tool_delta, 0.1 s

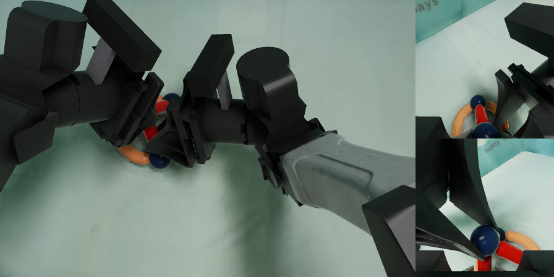R -71 603 170, -93 33 16, 31 46 83, 29. L -89 563 198, 57 72 39, 65 -11 -75, 30. Camera 649, 0 96 28, 100 0 0

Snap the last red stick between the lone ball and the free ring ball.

R498499489501499500500 L500500500500500500519
